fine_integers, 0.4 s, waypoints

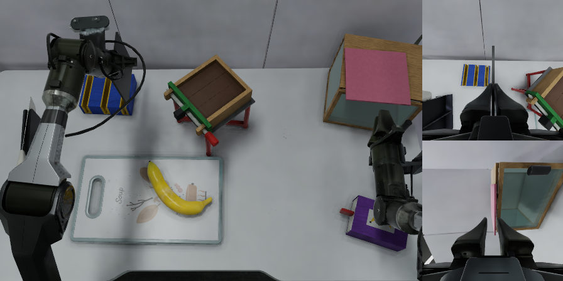R 431 -357 185, 99 -9 -9, -9 1 -100, 19. L 536 245 231, 49 -6 -87, 0 -100 7, 5. Camera 5 4 999, 41 2 -91, 2 -100 -2
43058,-35715,18479,-12286,13408,-12254,1933,53578,24504,23126,29691,249,7860,491

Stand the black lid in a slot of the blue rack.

43058,-35693,18462,-12284,13414,-12258,2024,53665,26233,23238,30475,-631,7420,0
